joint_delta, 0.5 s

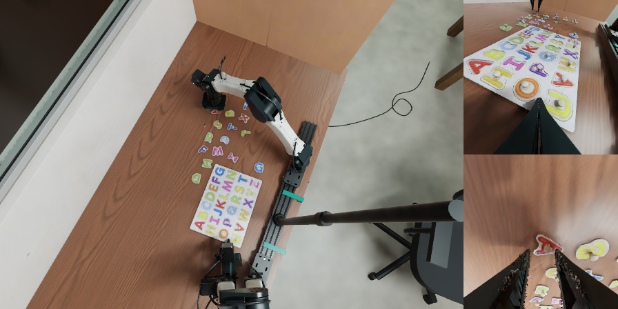R joints -14 138 110 -60 -2 61, 454 -363 24, 3 0 -100, -97 -26 -3, 37. L joints 26 94 9 -12 62 89, 155 165 19, 34 -81 -47, -89 -44 13, 0. Camera 166 119 1115, 11 -27 -96, -92 -39 0

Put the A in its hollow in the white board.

R497504497501502506501 L502502500500429496500
